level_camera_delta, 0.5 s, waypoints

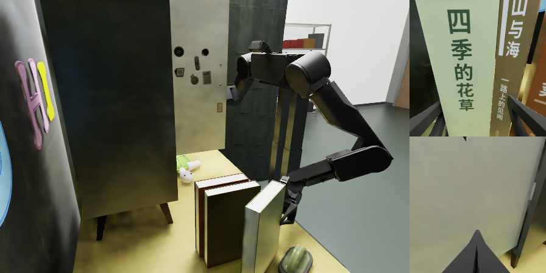R -68 309 1251, -14 0 -99, -99 1 14, 0. L 211 512 650, -63 -1 -78, -78 -1 63, 71. Camera 651, 0 34 94, 100 0 0

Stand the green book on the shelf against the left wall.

R500500500 L503502493500500499429
